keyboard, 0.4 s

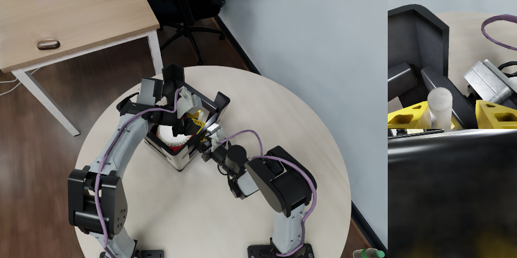R -3 766 419, -67 3 74, 74 9 67, 13. L 4 664 414, 88 45 15, 19 -5 -98, 34. Camera 889, -2 87 50, 100 2 0

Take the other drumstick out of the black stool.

R> x13 L> f1
